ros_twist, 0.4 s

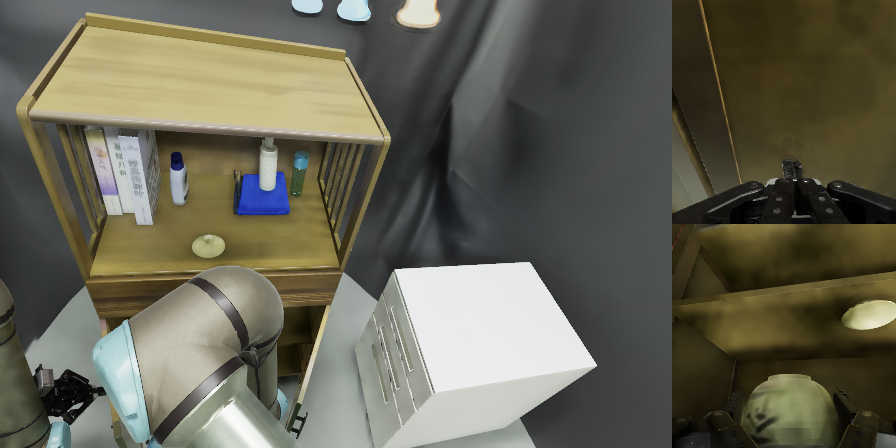R 464 15 -191, 83 -23 -50, 24 97 -4, 74. L 438 292 -324, 28 -76 -59, -94 -35 1, 0. Camera -2 2 711, 67 -28 -68, -19 -96 20

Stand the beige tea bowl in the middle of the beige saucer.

right_twist: {linear: {x: 0.205, y: 0.152, z: -0.189}, angular: {x: 0.09, y: -0.04, z: 0.42}}
right_gripper: {position: 0.033}
left_twist: {linear: {x: 0.000, y: 0.000, z: 0.000}, angular: {x: 0.00, y: 0.00, z: 0.00}}
left_gripper: {position: 0.000}
